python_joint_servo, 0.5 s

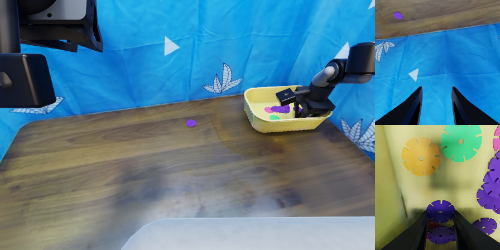R joints -83 55 -91 -82 12 11 -61, 494 -314 15, 1 0 -100, 100 5 1, 30. L joints -109 103 -64 -136 -20 -55 -57, 321 196 325, 60 0 -80, 0 100 0, 33. Torso joints 431. Base. Camera 65 59 429, 70 -1 -72, -1 -100 0
right.servo_j([-1.451, 0.968, -1.590, -1.430, 0.205, 0.188, -1.061])
right.gripper.move(0.030)
left.servo_j([-1.897, 1.797, -1.110, -2.380, -0.352, -0.966, -0.998])
left.gripper.move(0.033)
torso.move(0.431)
base.move(0.000, 0.000, 0.000)

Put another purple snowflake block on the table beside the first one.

right.servo_j([-1.517, 0.966, -1.596, -1.502, 0.239, 0.266, -1.100])
right.gripper.move(0.025)
left.gripper.move(0.034)
